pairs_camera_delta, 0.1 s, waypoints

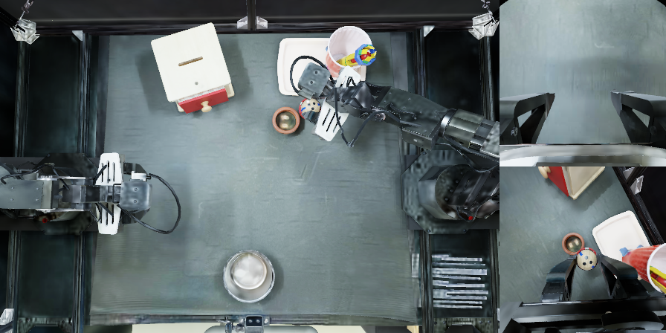R 136 -139 756, -45 -16 88, 44 -90 7, 38. L -224 56 714, 44 7 89, 0 100 -8, 61. Camera 849, -1 -8 -100

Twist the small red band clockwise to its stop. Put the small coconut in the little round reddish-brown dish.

R: position x=-32 y=+10 z=-5 rotation rx=+0.4 ry=-1.0 rz=-1.4 grip=-38 | L: position x=+0 y=+0 z=+0 rotation rx=-0.1 ry=-0.1 rz=-0.1 grip=+1
